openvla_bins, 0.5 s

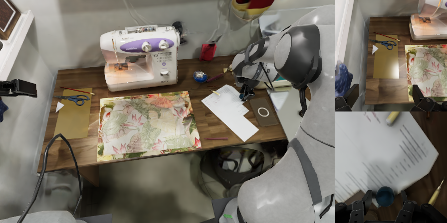R 401 -86 1027, -3 54 84, 3 -84 54, 53. L -405 -45 522, -7 8 99, 99 -8 7, 88. Camera 817, 3 -55 -84

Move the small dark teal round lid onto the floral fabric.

128 127 129 129 128 128 1 128 128 128 128 128 128 255
